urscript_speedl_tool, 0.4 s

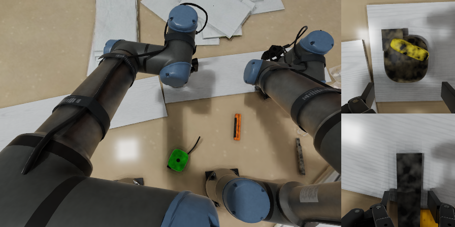R 426 733 317, 0 100 0, 92 0 39, 52. L 31 663 330, 0 100 -1, 99 0 11, 87. Camera 761, 0 97 24, 100 0 0

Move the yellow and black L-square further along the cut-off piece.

speedl(in_tool([-0.001, -0.001, 0.010, 0.00, 0.00, 0.00]), a=5) # right
rq_move(220) # right
speedl(in_tool([-0.257, -0.021, -0.003, 0.00, -0.01, 0.43]), a=5) # left
rq_move(0) # left
